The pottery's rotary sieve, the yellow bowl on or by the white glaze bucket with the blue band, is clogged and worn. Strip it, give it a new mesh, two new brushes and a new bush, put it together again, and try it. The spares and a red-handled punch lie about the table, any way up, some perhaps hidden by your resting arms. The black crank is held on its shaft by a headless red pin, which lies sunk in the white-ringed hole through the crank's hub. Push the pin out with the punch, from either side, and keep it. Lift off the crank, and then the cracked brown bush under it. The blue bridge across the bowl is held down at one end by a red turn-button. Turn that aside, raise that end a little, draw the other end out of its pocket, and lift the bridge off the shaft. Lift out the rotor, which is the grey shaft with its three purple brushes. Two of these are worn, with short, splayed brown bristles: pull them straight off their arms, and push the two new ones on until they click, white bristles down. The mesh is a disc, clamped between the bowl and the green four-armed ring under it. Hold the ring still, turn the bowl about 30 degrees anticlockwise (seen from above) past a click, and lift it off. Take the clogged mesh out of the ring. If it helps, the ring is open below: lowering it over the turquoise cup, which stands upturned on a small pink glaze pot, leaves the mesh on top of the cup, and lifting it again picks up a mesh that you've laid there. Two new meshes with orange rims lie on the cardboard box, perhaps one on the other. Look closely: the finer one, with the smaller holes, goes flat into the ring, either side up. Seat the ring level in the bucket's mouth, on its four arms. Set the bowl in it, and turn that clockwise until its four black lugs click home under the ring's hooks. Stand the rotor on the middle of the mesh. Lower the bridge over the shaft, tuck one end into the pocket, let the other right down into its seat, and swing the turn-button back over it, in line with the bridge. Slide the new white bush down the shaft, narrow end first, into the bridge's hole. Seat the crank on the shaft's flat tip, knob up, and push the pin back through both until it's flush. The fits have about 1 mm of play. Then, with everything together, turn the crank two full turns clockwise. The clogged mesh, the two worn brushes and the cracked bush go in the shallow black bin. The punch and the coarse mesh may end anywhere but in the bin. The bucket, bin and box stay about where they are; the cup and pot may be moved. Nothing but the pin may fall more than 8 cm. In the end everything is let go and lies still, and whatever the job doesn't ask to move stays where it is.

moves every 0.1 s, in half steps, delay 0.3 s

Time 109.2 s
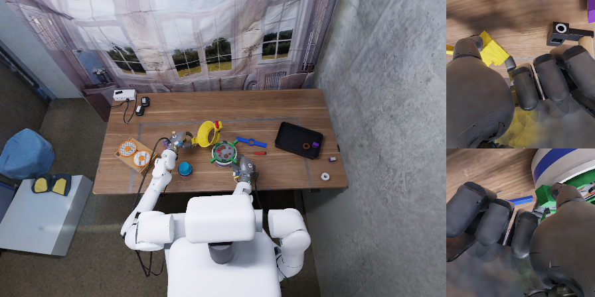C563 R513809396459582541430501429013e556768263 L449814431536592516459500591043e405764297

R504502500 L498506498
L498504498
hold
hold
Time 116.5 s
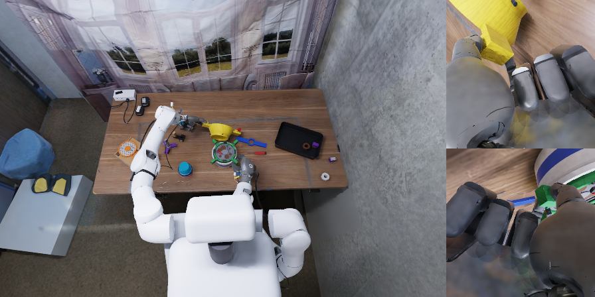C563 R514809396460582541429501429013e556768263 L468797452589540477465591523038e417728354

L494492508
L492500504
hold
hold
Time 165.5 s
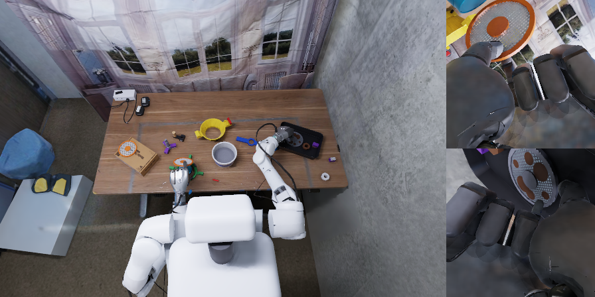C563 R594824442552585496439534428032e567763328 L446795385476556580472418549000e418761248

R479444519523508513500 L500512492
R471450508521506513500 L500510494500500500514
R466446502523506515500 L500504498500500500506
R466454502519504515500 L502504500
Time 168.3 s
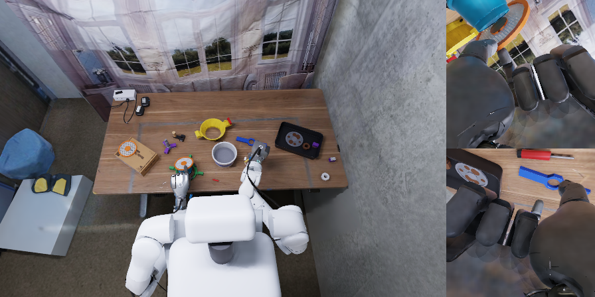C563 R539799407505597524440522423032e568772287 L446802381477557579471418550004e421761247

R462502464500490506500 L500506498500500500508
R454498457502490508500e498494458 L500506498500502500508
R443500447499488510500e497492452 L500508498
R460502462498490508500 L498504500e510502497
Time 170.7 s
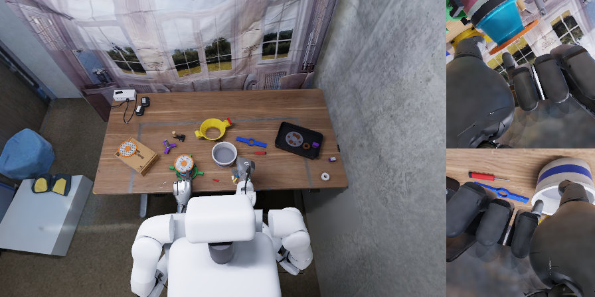C563 R514798383485596523454514412032e570769270 L448810375477557579471419551031e427761244

L498496500
L498496500
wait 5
R470504502500496506500 L500484496498502500500
R442510503501490514500 L500468494494504500500
R430512502501486516500 L500460492492504500500
R432512504501486514500 L496466502486506499540
R430512506501488514500 L489474511478508499540
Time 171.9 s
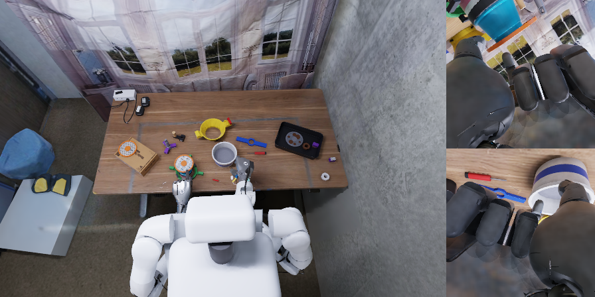C563 R510799383481596523455512411032e569769270 L448808375478558578471419551031e425760243

R432512504501488514500 L487474517478510499523
R432516504501488516500 L489474517478510499505
R432520506501488516500 L489478519476510501500
R438522506501488514500 L489476519478510501500
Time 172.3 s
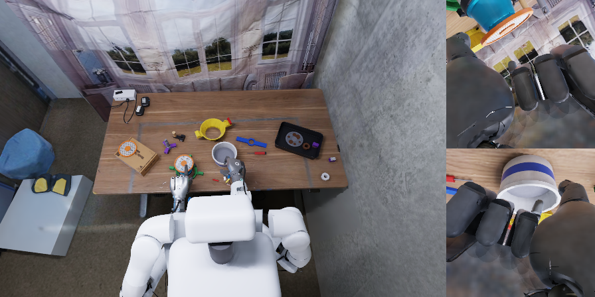C563 R496802384468593521463508408032e568770271 L447803376482568571472427562070e418755240

R444530507501490512500 L487478521480510499500
R446538507499490512500 L487484521478510499500
R448542505499490512500 L487484521478510501500
R453546509501492510500 L487482523480510501500
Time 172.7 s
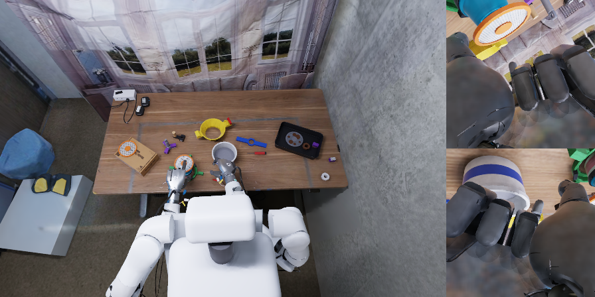C563 R482805384456588518470505405032e565771273 L445800379487579559476439576072e407750241

R453554507501492510500 L484484527480510501500
R456556505500492508500 L484486527480510501500
R478534505 L482486533476512501500
R496512508 L480488537470514500500
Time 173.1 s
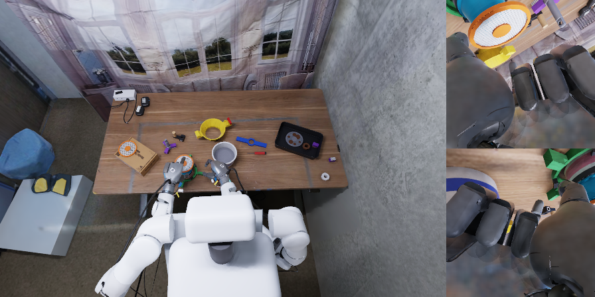C563 R471813384447583515477502403032e563771274 L443799382492589545481454587072e399747246

R500498506 L473484543470514502500
R500500504 L471486546470514502500
L471492546470514502500
L469492548470512502500
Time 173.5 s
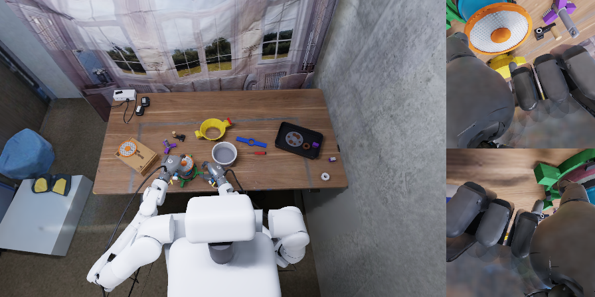C563 R467819384444582513480501402032e561772276 L441799386498597524488476596072e390745256

L471496548468512500500
L473500547468514500500
L476516541478510503500
L482530533484506503500
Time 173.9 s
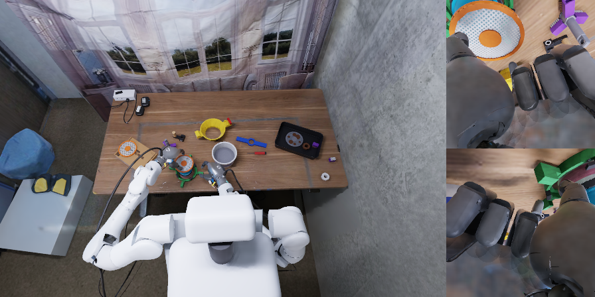C563 R467819385444582513479502402032e561772276 L438800392501600499498501600072e383743274

L495534510490504499500
L500526498
L503516488
L503512482
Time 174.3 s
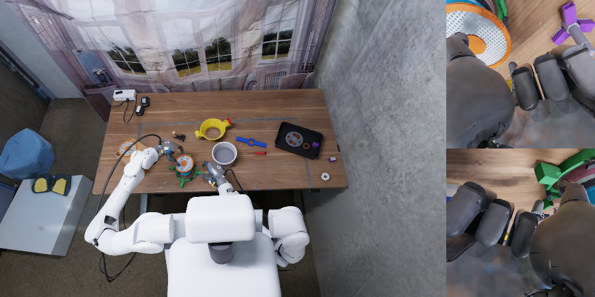C563 R467819385445582513479502402032e561772276 L434804397500599484504516599072e381742289

L503504484
L499500488
L499500488
L501502488
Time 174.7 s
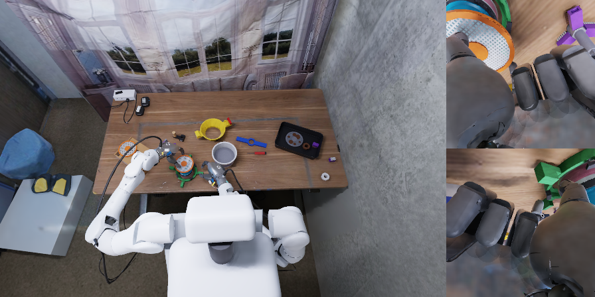C563 R467819385445582513479502402032e561772276 L435807395500599483505517598072e381743288

L501502486
L501502486
L498492498
L497484510
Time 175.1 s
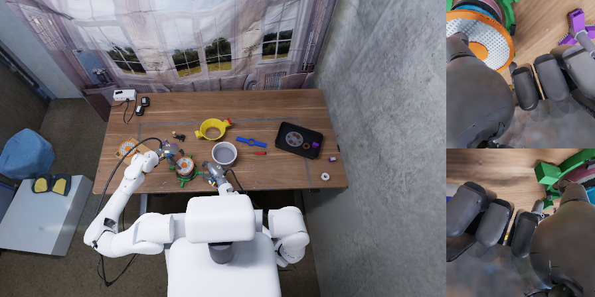C563 R467819385445582513479502402032e561772276 L435806393500599483505517598072e381742286

L495484512
L495484510
L498486504
L498482506
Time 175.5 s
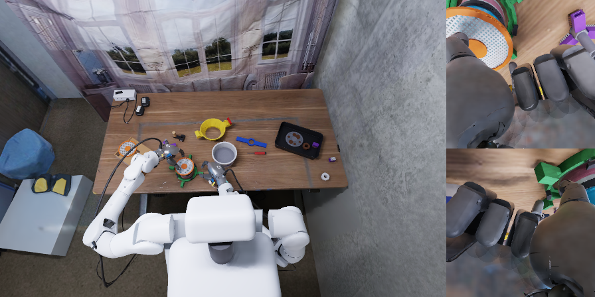C563 R467819385445582513479502402032e561772276 L435805393500599483505517598072e381742286

L498482504
L498482506
L498482504
L498488504
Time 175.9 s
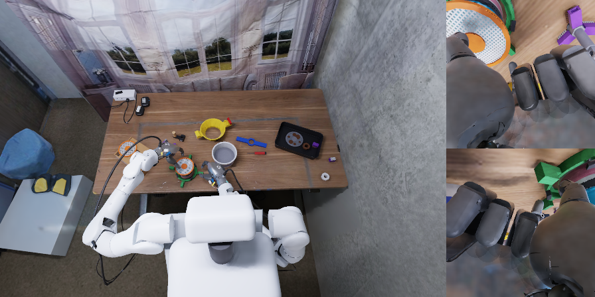C563 R467819385445582513479502402032e561772276 L435802393500599483505517598072e380741286

L498494504
hold
hold
hold
